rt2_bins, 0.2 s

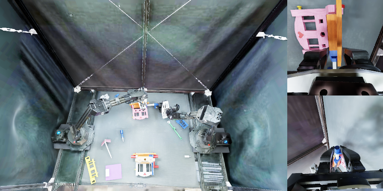R 277 -134 50, 72 36 -59, -62 -5 -78, 18. L 266 -4 71, 8 1 -100, 99 10 8, 27. Camera -262 9 1215, 47 -1 -88, 2 -100 2

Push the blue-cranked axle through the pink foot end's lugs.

0 128 130 128 128 128 128 255 128 128 128 128 128 128 255
